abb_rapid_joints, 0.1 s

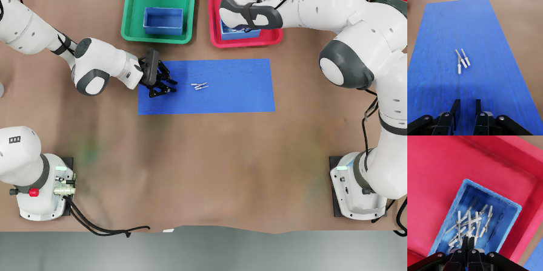R joints 40 40 -5 -97 3 135 93, 541 -130 50, -1 -3 -100, -84 -54 3, 4. L joints 16 51 -42 -144 46 196 40, 314 104 17, -7 -69 -72, -99 11 0, 24. Camera -158 -23 1257, 23 1 -97, 0 -100 -1
T_ROB_R: MoveAbsJ [40.3,39.8,-4.8,-96.9,2.6,135.2,92.7], vmax, fine, tool0;
T_ROB_R: g_MoveTo 3.9;
T_ROB_L: MoveAbsJ [15.9,51.3,-42.1,-143.7,46.0,196.3,40.0], vmax, fine, tool0;
T_ROB_L: g_MoveTo 24.1;

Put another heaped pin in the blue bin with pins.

T_ROB_R: MoveAbsJ [39.6,40.4,-4.2,-97.3,3.4,137.8,92.0], vmax, fine, tool0;
T_ROB_R: g_MoveTo 0.0;
T_ROB_L: g_MoveTo 24.3;
